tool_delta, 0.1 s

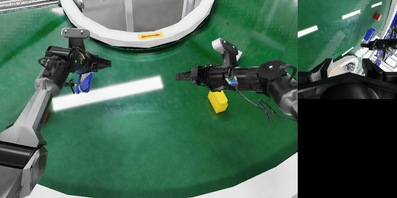R 108 674 421, -74 58 34, -66 -71 -23, 61. L -184 762 530, 8 86 51, -100 4 8, 30. Camera 829, 0 88 47, 100 0 0

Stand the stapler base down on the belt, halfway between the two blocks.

R493505511493503500499 L489472494503495485495
